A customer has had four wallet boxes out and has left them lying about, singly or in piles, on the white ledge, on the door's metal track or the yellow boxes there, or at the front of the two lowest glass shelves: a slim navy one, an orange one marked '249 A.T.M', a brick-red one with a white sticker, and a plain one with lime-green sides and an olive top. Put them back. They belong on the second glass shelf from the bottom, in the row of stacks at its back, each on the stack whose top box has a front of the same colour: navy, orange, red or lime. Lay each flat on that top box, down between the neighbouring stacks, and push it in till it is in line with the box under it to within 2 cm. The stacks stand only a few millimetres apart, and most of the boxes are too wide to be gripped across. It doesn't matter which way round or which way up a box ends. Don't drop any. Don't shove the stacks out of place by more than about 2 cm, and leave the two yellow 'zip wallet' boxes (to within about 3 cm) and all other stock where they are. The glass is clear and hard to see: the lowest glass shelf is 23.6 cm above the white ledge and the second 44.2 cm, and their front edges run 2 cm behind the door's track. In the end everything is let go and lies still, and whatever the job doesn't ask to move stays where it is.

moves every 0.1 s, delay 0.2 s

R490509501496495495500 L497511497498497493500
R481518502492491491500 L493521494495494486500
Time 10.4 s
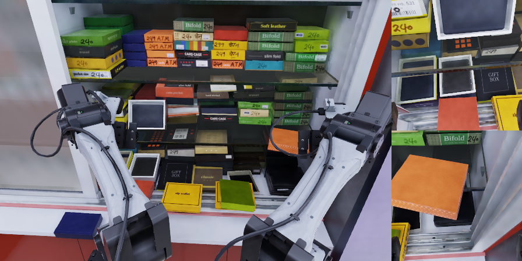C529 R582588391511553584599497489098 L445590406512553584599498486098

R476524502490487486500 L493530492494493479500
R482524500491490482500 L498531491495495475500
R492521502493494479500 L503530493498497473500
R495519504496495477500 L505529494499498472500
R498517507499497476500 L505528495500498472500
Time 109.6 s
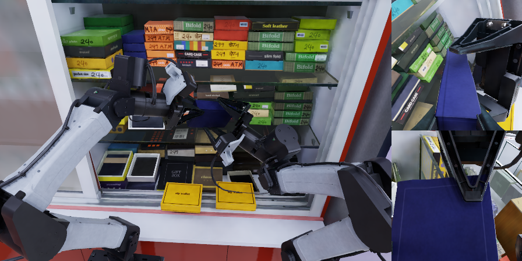C529 R509570402419455538537411473097 L504564400589525539528538412026

R523516491494501500500
R523518489493500500500
R522524486490498499500 L500498499501500500490
R522529486488496498500 L500496498501499501490
R518528489488496498500 L500495498
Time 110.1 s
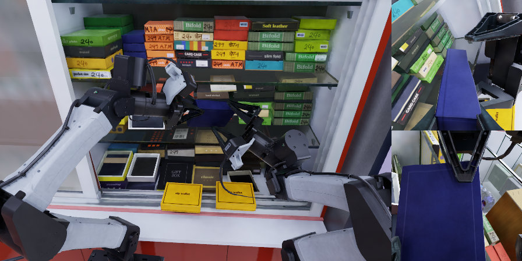C529 R516572400421455542537411473097 L504564400589524539528539412026

R508521493491496499500 L496481495506497502490
R498513496493495500500 L493467490511496503490
R496511499494496500500 L492465489512495504490
R497509500495497500500 L488466491512493505490
R498509500496498500500 L483470494512490507490
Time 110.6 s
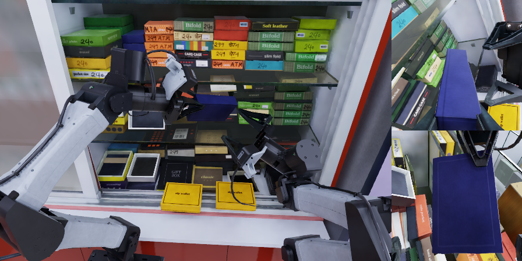C529 R522577397420459544535409479097 L504557397588522541528546416026

R498509501496498500500 L481471496512489508490
R499508501496499500500 L478471500513487509490
R499505500 L475472505514484511490
R499502500 L480483508510486510490
L479487515510483511490
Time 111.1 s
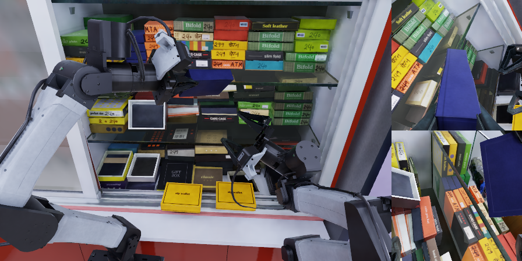C529 R522579397419461544535408483097 L499540392584515551532563429026

L476490522511481513490
L475488528512478515490
L473487531513477515490
L472491533513476516490
L471494534512475516490
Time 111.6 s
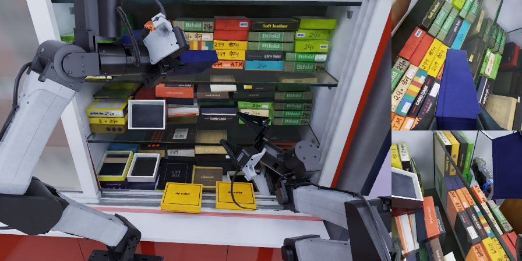C529 R522580397419462544535408485097 L492530397570514570535579449025

L469494534511474516490
L466493533511473516490
L463491531511473515490
L461490529512473514490
L460486526513474513490
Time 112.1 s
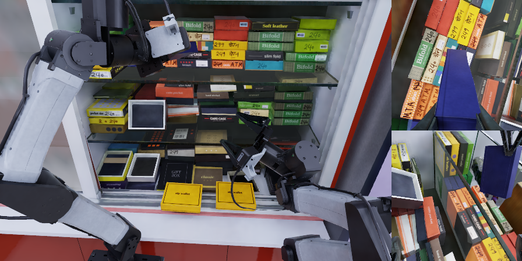C529 R522579397419462544535408484097 L485529407549515586530590467025

L461483524514474513490
L463484525513474513490
L463483524512474513490
L464483523511475512490
L468484520510477511490
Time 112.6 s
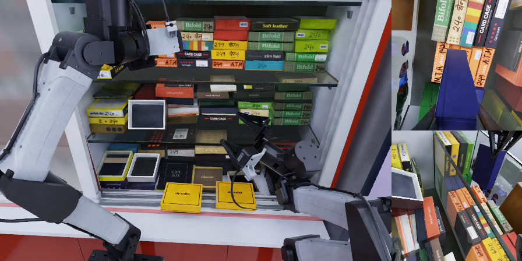C529 R522579397419461544535408484097 L473526416520509598519597487025

L474486517508480509490
L481489511506486506490
L483490509505488505490
L484494508504489504490
L484493506504489503490
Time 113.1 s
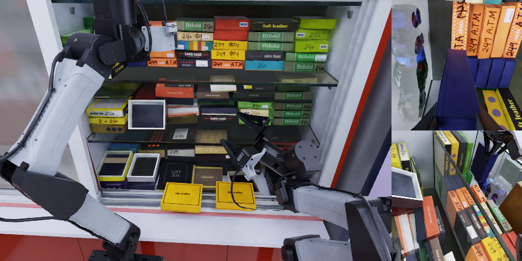C529 R522579397419461545535408484097 L465522423498502600507600498025

L485493505504490503490
L486493505503490503490
L486495506503490503490
L487496507503491503490
L489498505502492502490
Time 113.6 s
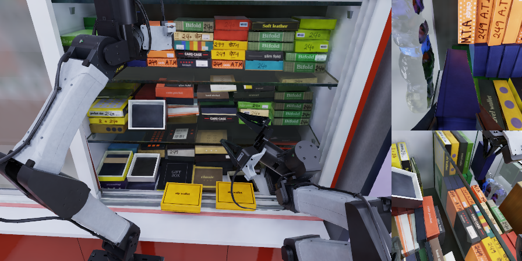C529 R522579397419461545535408484097 L461520425489498599501600502025

L492498503501494500490
L494498501501496499490
L496499501501497499490
L496498500501497499490
L496498500501497499490
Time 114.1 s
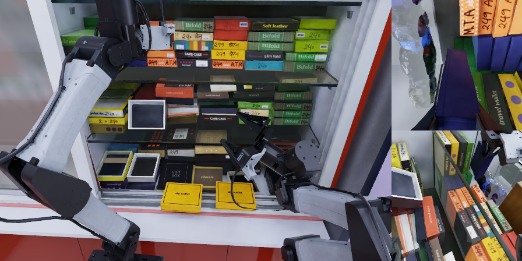C529 R522579397419461545535408484097 L459520427484496599498600504025

L496499500
L498500501
hold
hold
hold
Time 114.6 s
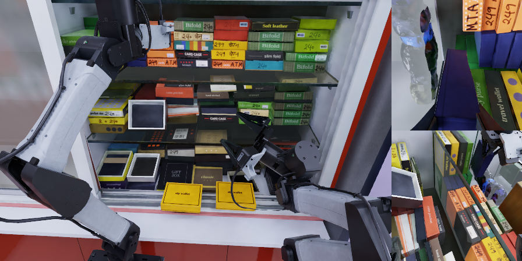C529 R522579397419461545535408484097 L458519427481495598499600505026

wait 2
L502498508503502499490
L503495515506504498490
L503499520505503499490
L506501522504503499490
L510501520502504500490
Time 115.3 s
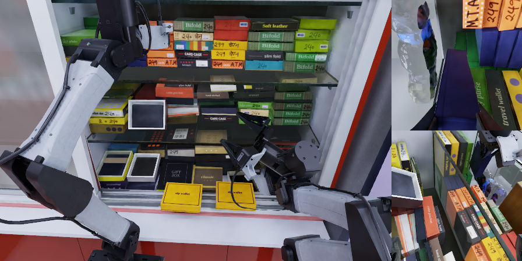C529 R522579397419461545535408484097 L457520429479494598499600506026

L511500518502505500490
L518498513502512500490
L525497508502518500490
L519497506502520500490
L512497507502520499490
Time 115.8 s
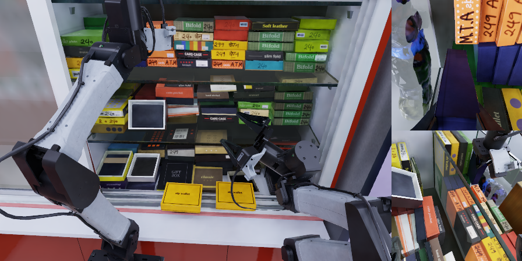C529 R522579397419461545535408484097 L459522437483493598499600507026

L508498511502520499490
L507497513503519499490
L505498517503516499490
L503500521502514499490
L505501523501511499490
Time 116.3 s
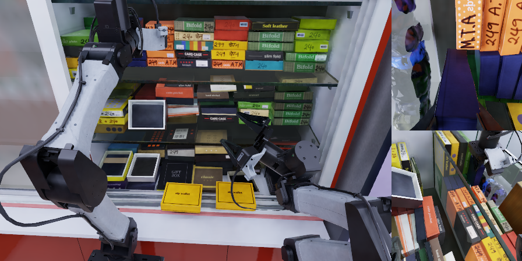C529 R522579397419461545535408484097 L457522442497491600500600509026

L506500522501508499490
L507497517502506499490
L505493512503505498490
L504490506503504498490
L504491505502504498490
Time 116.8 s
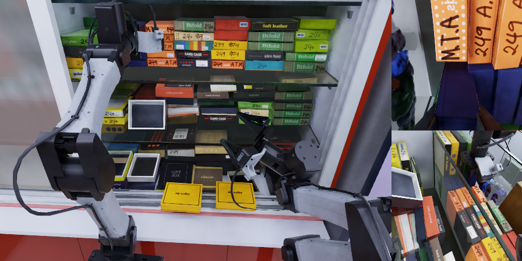C529 R522579397419461545535408484097 L455526452504493600500600507026

L504492505502503499490
L504493505502503499490
L504494506501503499490
L503494505501503499490
L503495502
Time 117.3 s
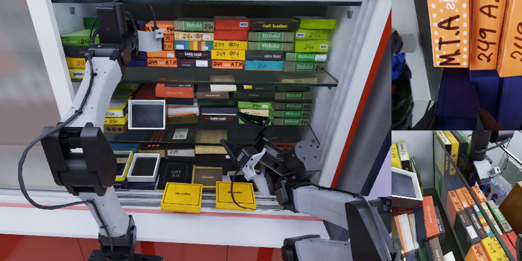C529 R522579397419461545535408484097 L455526455505492600500600508026

L503495499
L503495498
L503495498
L503495498
L503495498
L503495498
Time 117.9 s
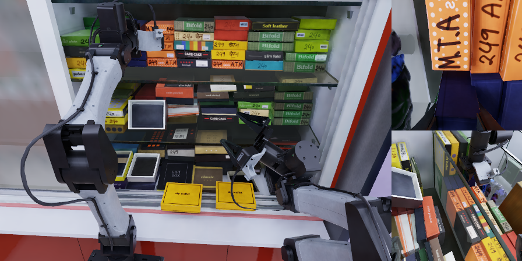C529 R522579397419461545535408484097 L455525456506492600501600508026

L503496497
L502498498
L502500498
L502500499
L502500499
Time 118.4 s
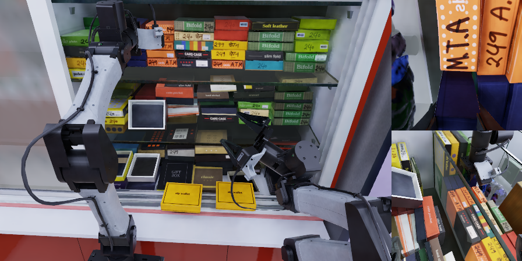C529 R522579397419461545535408484097 L456524456507491599502600509026

hold
L501500499500500500524
L500500499500500500524
L500500499500500500521
L498501499
L498501500
L498501500
L497505494
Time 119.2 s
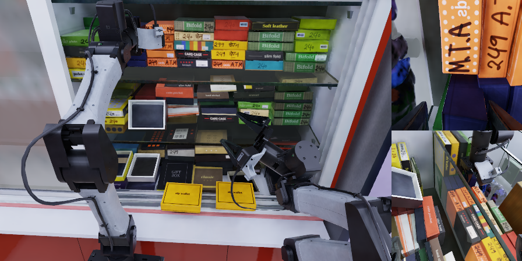C529 R522579397419461545535408484097 L456524456508491599502600509049

L497508489
L496509477
L495509470
L495504475
L496503483499499500500
L495497495500499500500
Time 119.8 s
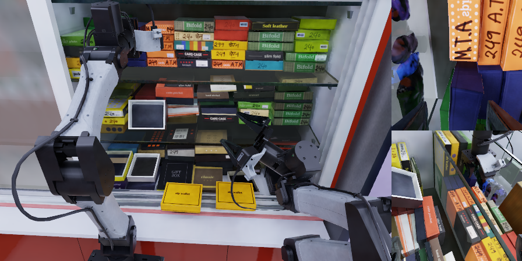C529 R522579397419461545535408484097 L456523447508488599502599512049

L493492502501499500500
L494492507501499500500
L497494510
L500502520499500500500
L501506529
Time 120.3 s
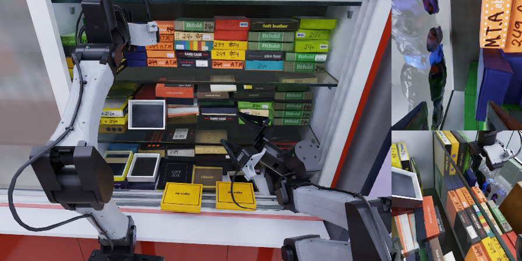C529 R522579397419461545535408484097 L454516442507482598502598518049

L501507532
L502506530
L501503524
L500501515
L500502514
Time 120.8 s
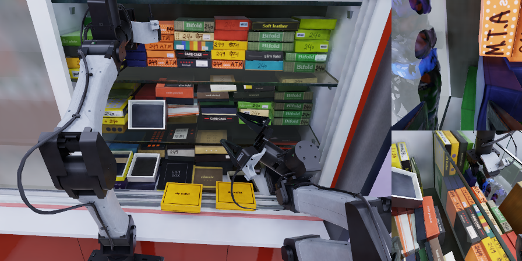C529 R522579397419461545535408484097 L454517450507483598502599517049

L500503514
L501504517
L501505518
L501506518
L501506517
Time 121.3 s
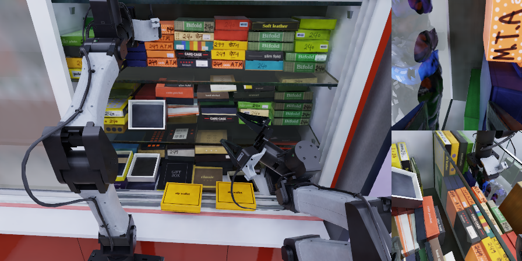C529 R522579397419461545535408484097 L454516453507481598502598518049

L501507514
L501508512
L501508510
L501508510
L501508510
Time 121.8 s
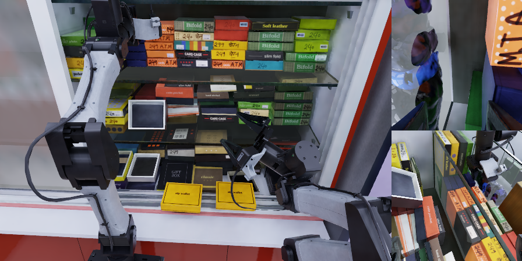C529 R522579397419461545535408484097 L454515455507481598502598519049

L501508509
L500508507
L500505504
L499503502
L499503501
L499503501
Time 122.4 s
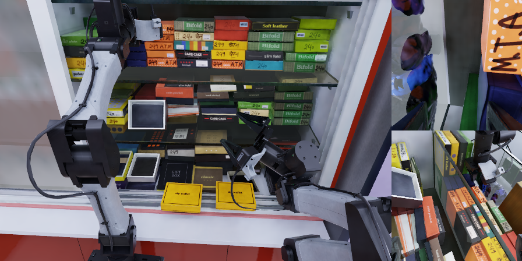C529 R522579397419461545535408484097 L455516457507482598502598518049

L499503501
L499503501
L499503501
L499503501
L499503501
L500503501
L500503501
L500502501
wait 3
L499502485
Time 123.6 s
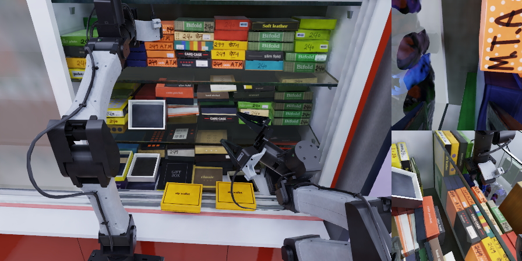C529 R522579397419461545535408484097 L454517458507483598502599517049

L497503470
L497502464
L498496452503501500500
L499496448505501500500
L499503452503501500500
L501511458501501501500
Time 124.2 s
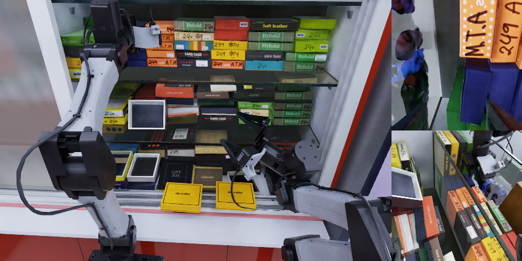C529 R522579397419461545535408484097 L454521449507486599502599514049

L504517462
L506523466499501501500
L507524465499500501500
L507521465499500500500
L505520467
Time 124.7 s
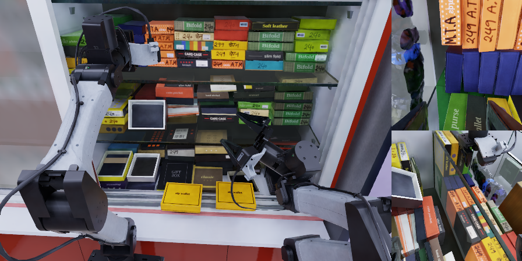C529 R522579397419461545535408484097 L456530434508488599501599512049

L502513475
L500511480500498501500
L500508482
L500509484
L500510485500498500500
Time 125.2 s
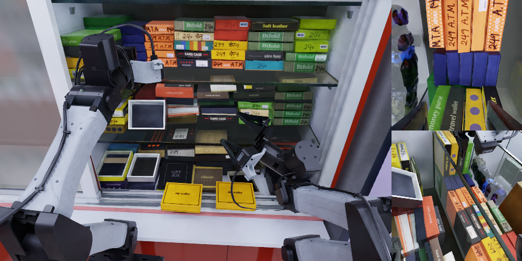C529 R522579397419461545535408484097 L459538423508490599502599510049

L499505486
L499502487
L497501488501498500500
L497502489
L498501488
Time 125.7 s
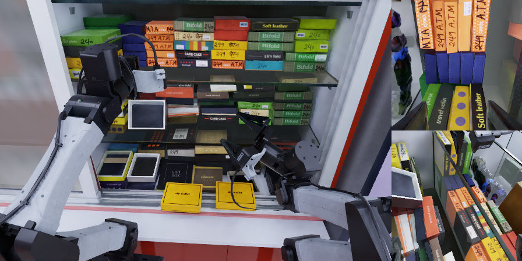C529 R522579397419461545535408484097 L460543419508492599501600508049

L499501489
L498499491
L497496493
L498495494
L498494494
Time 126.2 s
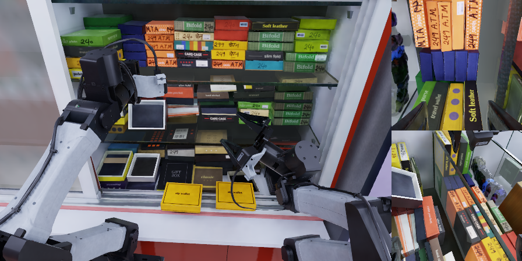C529 R522579397419461545535408484097 L460545418507493600501600507049

L499494494
L499494494
L499495495
L500496497
L500497499
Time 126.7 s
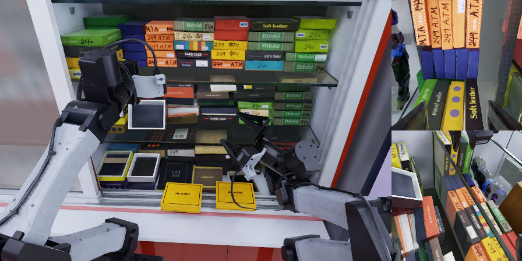C529 R522579397419461545535408484097 L460544417506492600501600508049

L500497500
L500497500
L500497500
L500498500
hold
hold
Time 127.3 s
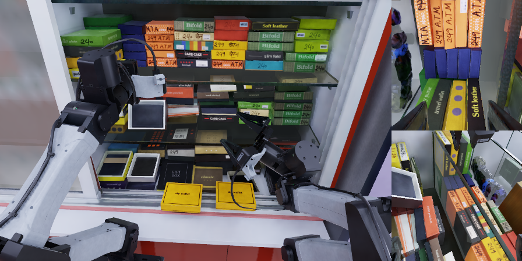C529 R522579397419461545535408484097 L460544416506491599501600509049

hold
hold
hold
hold
hold
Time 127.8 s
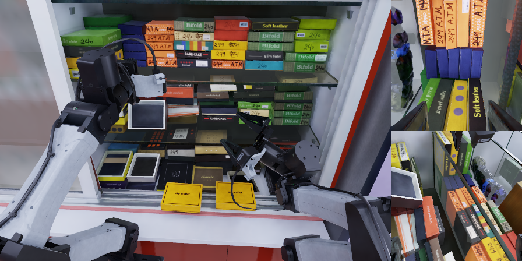C529 R522579397419461545535408484097 L460544416506491599501600509049

hold
hold
hold
hold
hold
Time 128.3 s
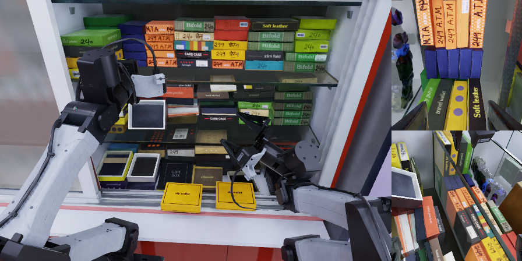C529 R522579397419461545535408484097 L460544416507491599501600509049

hold
hold
hold
hold
hold
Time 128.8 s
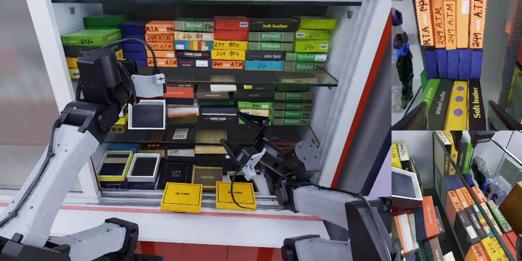C529 R522579397419461545535408484097 L460544416507491599501600509049

done
